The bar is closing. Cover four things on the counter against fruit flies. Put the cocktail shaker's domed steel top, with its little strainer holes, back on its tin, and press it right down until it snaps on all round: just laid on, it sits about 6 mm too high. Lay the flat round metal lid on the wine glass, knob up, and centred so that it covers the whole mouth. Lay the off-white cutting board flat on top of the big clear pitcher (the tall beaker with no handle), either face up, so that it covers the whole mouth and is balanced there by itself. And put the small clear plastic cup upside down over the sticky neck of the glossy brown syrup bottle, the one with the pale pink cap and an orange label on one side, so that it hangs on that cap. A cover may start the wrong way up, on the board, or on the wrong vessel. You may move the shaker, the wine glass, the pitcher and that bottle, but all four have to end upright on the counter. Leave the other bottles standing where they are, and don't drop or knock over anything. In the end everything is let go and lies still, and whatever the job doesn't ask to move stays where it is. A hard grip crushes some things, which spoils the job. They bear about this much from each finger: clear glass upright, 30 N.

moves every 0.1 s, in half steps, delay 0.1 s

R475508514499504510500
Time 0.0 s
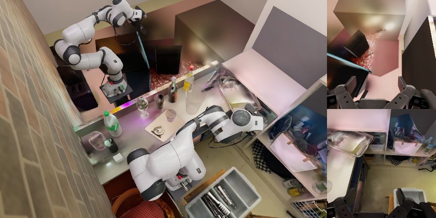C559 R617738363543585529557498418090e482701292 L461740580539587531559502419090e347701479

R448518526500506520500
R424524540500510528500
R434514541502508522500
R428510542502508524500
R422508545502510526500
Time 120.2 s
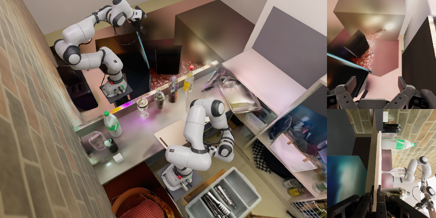C559 R546840384408500540500400500009e567741398 L461740580539587531559502419089e347701479

R498500500500500500491
R500500500500500500491
R500500500
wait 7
R500476500502498500491
R502450502
R507418507508492499491
R513390513512488501491
R522362522522480502491
R528342526528474504491
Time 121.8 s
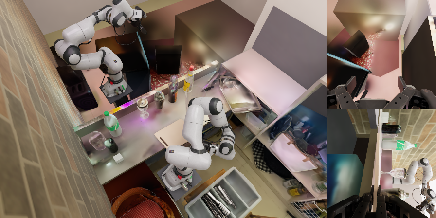C559 R547835386407503537497400498009e564735398 L461740580539587531559502419089e347701479

R534332529532470507491e472398474
R538328527533466509491e474404470
R542330524536462507491
R544336522536460507491
R548342520534462507491
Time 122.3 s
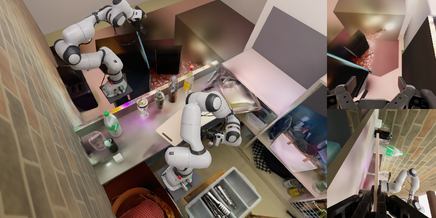C559 R551812394402499522496402481009e557718394 L461740580539587531559502419089e347701479

R552344521532464507491
R560348523523476510491e504460472
R568352528515486513491e512474479
R575364537498500518491
R580374545488510519491
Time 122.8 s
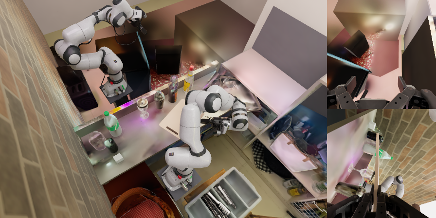C559 R558789403401496510501406465009e555708389 L461740580539587531559502419089e347701479

R579396559482516519491
R578412569481520516491
R567430556483516515491
R563446560483512513491
R561458565481510512491e517528513
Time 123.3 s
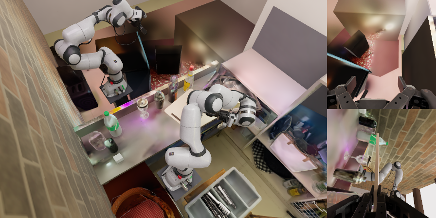C559 R568776415403492522502403475009e556707387 L461740580539587531559502419089e347701479

R557464565481508510491e517530515
R558472567481508508491
R557482565479506506491
R553488563480506504491
R545494542486500503491
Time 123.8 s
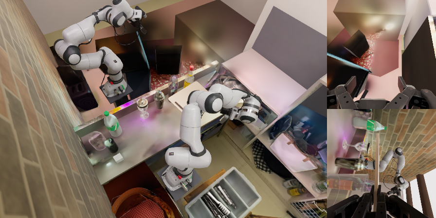C559 R575773430406492534503401486009e557707387 L461740580539587531559502419089e347701479

R539494535488500503491
R535494531490498503491
R535494531490498503491
R534494527490498503491
R530492523492496503491
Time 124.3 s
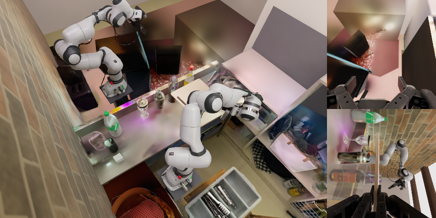C559 R578773438408495539503400493009e557708388 L461740580539587531559502419089e347701479

R527492518494496503491
R527492516496496504491
R527492516496496504491
R527492516496496504491
R525492512496496502491
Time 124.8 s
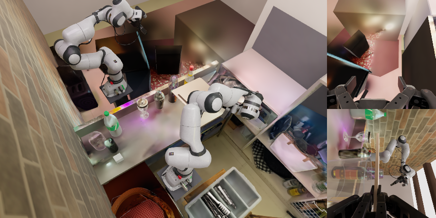C559 R580773442409496541503400497009e557709389 L461740580539587531559502419089e347701479

R524492506498494502491
R522490502498494502491
R520488500500494504491
R520488500500494504491
R518488500500494504491
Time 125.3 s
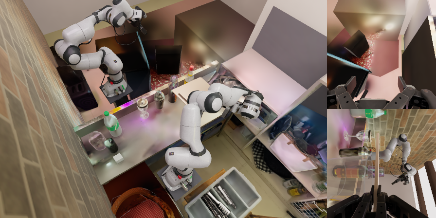C559 R581774443409497542502400499009e557709389 L461740580539587531559502419089e347701479

R518490498502492504491
R512490495502494502491
R508494497
R502496498
hold
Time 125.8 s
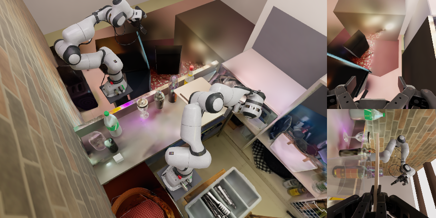C559 R584773443408497540503400499009e559711389 L461740580539587531559502419089e347701479

R496496502
R496496502
R496498502
R496498500
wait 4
R498508500
R500518500
R500524500
R502530498
R504530498
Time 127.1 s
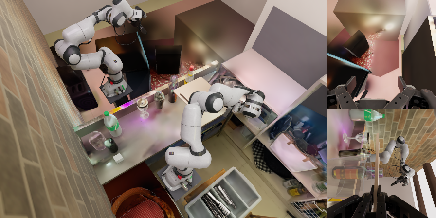C559 R583773443408496539504400499009e559712390 L461740580539587531559502419089e347701479

R506532499
R508534497
R508534497
R510534497
R510530497
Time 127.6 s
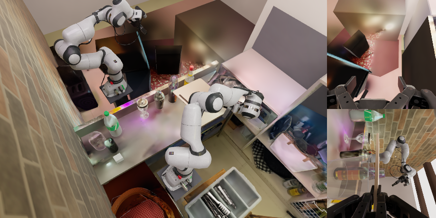C559 R582776443408496539505400500009e559713391 L461740580539587531559502419089e347701479

R510524499
R508520499
R508516499
R508516499
R508516499
